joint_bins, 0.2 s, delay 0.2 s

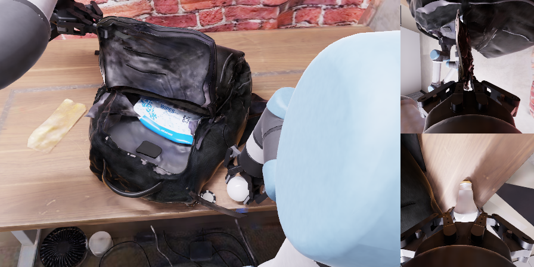R joints -191 -95 149 -145 -77 45, 327 -123 30, 6 22 -97, -83 -53 -17, 55. L joints -181 -39 41 -20 -147 -18, 622 162 286, -53 -83 -17, 85 -53 -5, 12. Camera -103 24 727, 66 -8 -75, -11 -99 1

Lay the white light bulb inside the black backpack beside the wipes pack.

127 120 125 140 128 127 43 128 128 128 128 128 128 1
